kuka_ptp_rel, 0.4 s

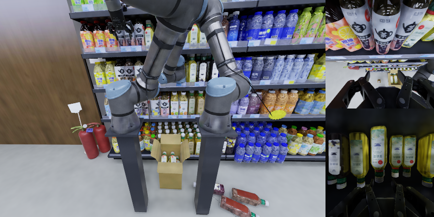R joints -51 -121 -122 54 49 -174, 671 -83 130, 99 -3 -12, 3 100 0, 58. L joints -44 -53 -110 -86 69 42, 376 287 310, 49 -1 -87, -1 -100 0, 88. Camera -561 -11 256, 90 6 -43, 5 -100 -4

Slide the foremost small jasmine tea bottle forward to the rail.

R: PTP_REL {A1 -2.92, A2 -2.37, A3 4.80, A4 -4.83, A5 2.03, A6 0.93}
R: GRIP(58.1)
